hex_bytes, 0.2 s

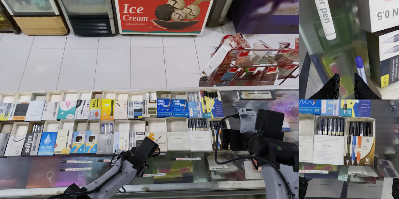R 311 710 243, -4 88 47, 100 2 4, 94. L -36 907 201, 1 96 29, 19 -29 94, 19. Camera 934, 1 88 48, 100 -1 0

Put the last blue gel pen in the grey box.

8008008008008008000007FB7F880B800800800CBB
